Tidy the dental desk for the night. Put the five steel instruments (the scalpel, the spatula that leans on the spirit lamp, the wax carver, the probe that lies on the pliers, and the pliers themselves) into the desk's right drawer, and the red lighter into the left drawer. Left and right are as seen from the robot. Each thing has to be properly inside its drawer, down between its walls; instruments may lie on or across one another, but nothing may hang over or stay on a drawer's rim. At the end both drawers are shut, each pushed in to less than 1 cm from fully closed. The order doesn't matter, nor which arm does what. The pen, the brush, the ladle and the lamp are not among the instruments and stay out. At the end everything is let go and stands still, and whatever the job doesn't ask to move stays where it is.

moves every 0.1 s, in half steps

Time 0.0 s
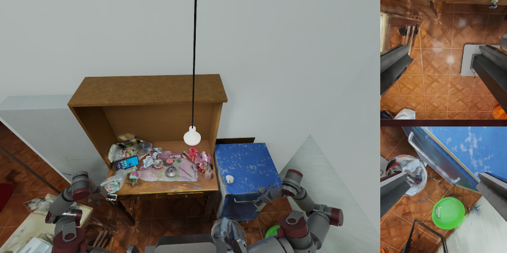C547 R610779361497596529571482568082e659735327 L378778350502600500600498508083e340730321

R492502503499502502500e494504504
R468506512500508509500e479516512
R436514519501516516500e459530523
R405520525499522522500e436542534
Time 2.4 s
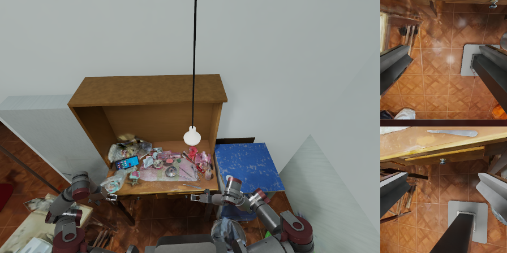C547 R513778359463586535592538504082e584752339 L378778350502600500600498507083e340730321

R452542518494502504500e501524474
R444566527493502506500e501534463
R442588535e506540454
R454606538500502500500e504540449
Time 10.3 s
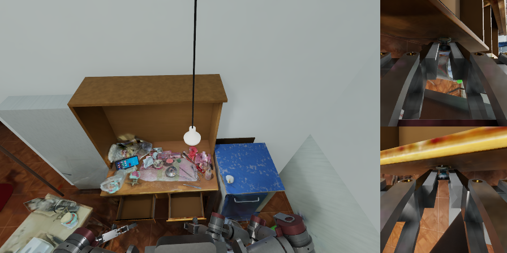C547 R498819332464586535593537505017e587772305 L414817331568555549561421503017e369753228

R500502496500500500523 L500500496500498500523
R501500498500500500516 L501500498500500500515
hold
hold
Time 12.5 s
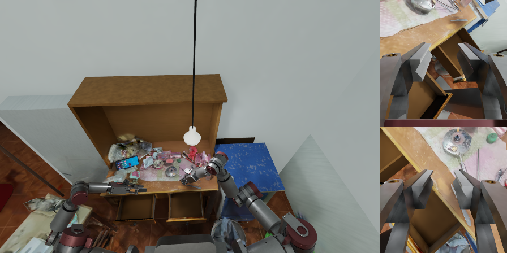C547 R492763388459586530559501580028e567735342 L433767372575561523560450438035e341748303

R486470535503486497500 L521456545511516505500
R489498495 L508478517506502501500
L501496503
hold
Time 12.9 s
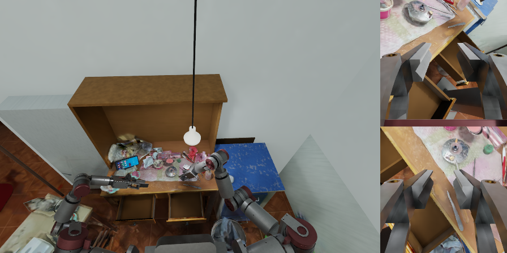C547 R490761390458586529556500583028e558732337 L435763376575562522558454433035e343745311

hold
hold
R497512507501496498500e497502497
R491542524504488495500e504510495
R487578543507480494500e516522499
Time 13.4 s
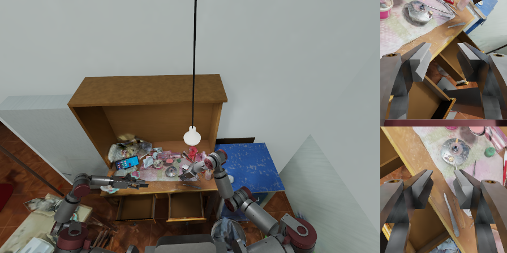C547 R488767394458586528550496587028e559734336 L435763376575562522558453433035e343745311

R492608551508474493500e524530500
R500618548508476493500e527532499
R505604537507482494500e523528497
R508570521504490495500e516518499
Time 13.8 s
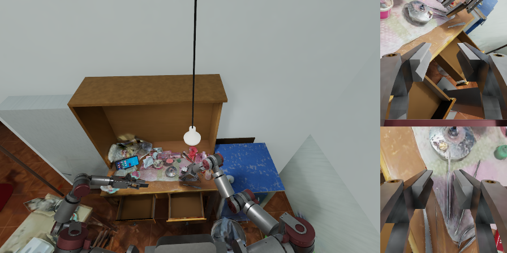C547 R488788403458587526534489593028e563739336 L435763376575562522558453433035e343745311

R506528507e507508499
R501506503
hold
hold
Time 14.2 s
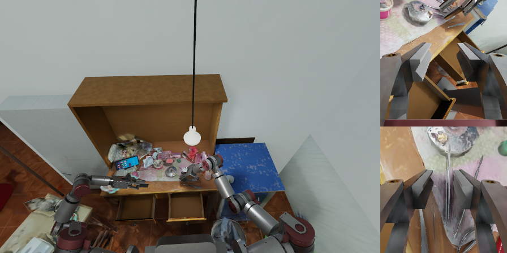C547 R488791403458587526534488593028e564740336 L435763376575562522558453433035e343745311

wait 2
R502506510500504500500
R502512519500510500500
R501510516500508500500
R501516507
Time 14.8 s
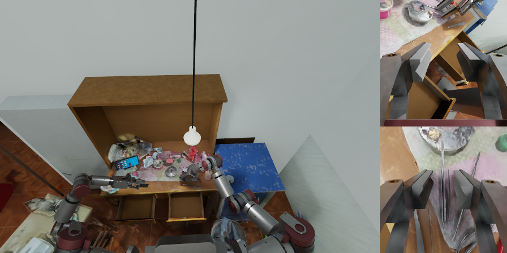C547 R488793406459587528538488592028e564740336 L435763376575562522558453433035e343745311

R501524503
R500526500
R500516500500502500473
R500504500500502500473
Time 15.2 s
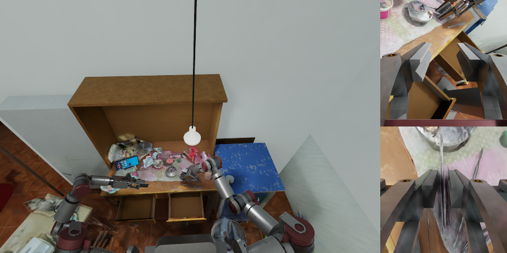C547 R488797406459587528539489592010e564741335 L435763376575562522558453433035e343745311

R500500500500500500486
hold
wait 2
R501458487
R505414474
